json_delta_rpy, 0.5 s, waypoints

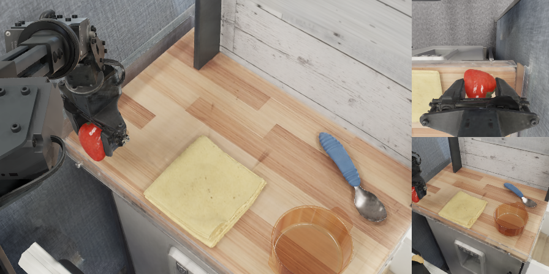R 206 184 56, -1 -1 -100, 0 100 -1, 40. Camera 4 -152 599, 43 36 -83, 65 -76 0

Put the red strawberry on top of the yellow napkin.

{"arm": {"position": {"x": 35.6, "y": -84.3, "z": 4.6}, "rotation": {"roll": 0.4, "pitch": -0.7, "yaw": 0.4}, "grip": 0.00}}
